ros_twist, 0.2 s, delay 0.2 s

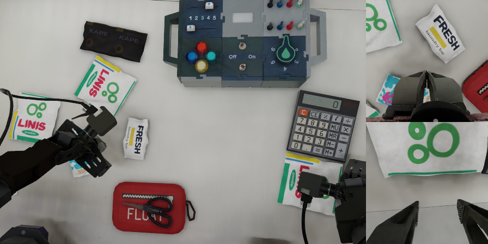R 215 -492 58, -3 -32 -95, 98 -19 3, 45. L 303 123 75, 8 -10 -99, -71 -71 1, 0. Camera 297 -187 860, 9 13 -99, 4 -99 -13

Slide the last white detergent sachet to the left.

right_twist: {linear: {x: -0.003, y: 0.002, z: -0.004}, angular: {x: 0.01, y: 0.01, z: 0.00}}
right_gripper: {position: 0.045}
left_twist: {linear: {x: 0.002, y: 0.000, z: 0.001}, angular: {x: 0.00, y: 0.00, z: 0.00}}
left_gripper: {position: 0.000}
